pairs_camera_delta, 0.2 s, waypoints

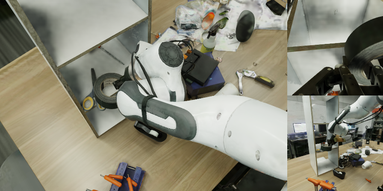R -79 -50 879, -42 15 90, -76 48 -44, 31. Camera 1115, -1 -45 -89

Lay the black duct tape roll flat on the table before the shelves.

position x=+2 y=-4 z=-10 rotation rx=+0.0 ry=+0.2 rz=+0.1 grip=-31
